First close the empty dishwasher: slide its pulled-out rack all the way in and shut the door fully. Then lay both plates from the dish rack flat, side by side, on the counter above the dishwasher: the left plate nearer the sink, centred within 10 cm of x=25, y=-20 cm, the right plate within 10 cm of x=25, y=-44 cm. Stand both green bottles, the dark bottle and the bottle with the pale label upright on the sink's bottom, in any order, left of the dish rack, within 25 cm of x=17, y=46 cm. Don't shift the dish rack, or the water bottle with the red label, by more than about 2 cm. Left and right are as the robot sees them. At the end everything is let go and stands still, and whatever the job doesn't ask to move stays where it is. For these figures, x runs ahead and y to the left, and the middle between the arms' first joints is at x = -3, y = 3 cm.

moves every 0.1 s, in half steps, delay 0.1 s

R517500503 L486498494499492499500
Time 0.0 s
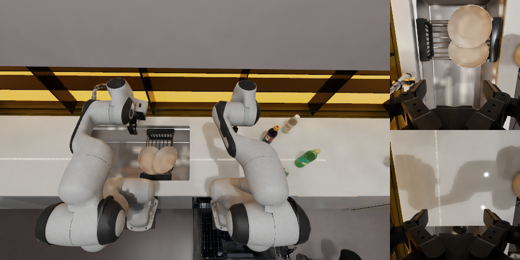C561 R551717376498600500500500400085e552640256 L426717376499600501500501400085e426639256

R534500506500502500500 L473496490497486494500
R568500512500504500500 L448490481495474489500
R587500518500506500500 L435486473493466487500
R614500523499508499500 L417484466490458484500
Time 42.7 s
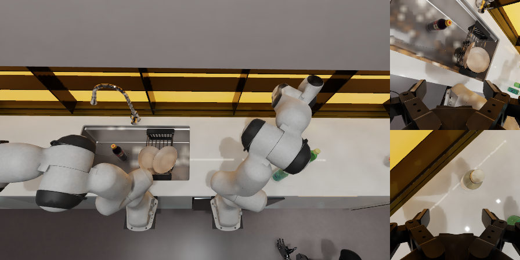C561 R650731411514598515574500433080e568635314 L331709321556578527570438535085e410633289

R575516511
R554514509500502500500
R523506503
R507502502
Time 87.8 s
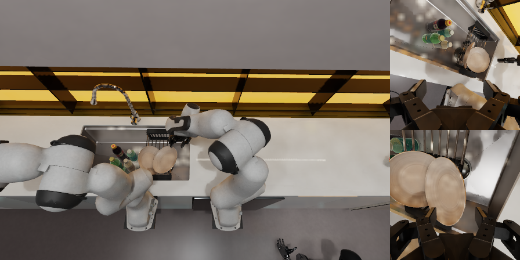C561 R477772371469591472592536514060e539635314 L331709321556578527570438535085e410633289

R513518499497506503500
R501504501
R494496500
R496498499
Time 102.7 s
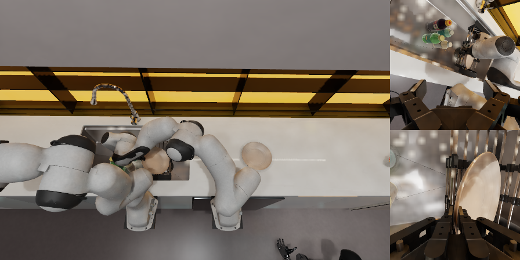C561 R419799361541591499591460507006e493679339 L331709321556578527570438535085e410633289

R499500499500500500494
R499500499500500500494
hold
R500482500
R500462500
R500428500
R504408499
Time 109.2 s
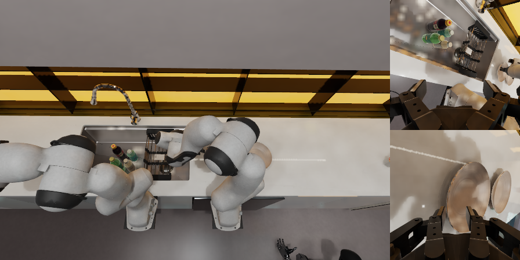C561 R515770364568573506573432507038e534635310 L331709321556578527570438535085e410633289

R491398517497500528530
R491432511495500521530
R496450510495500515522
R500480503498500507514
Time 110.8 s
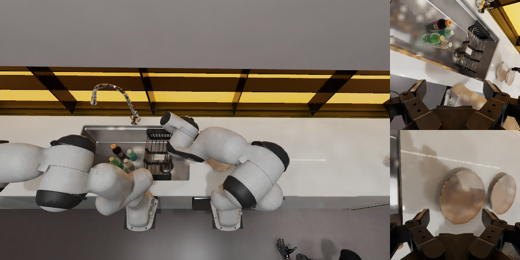C561 R513749368551586505585448509080e547631288 L331709321556578527570438535085e410633289

hold
hold
hold
hold
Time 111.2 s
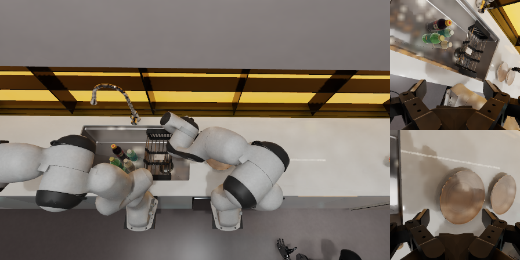C561 R513749368551586505585448509080e547631288 L331709321556578527570438535085e410633289

done
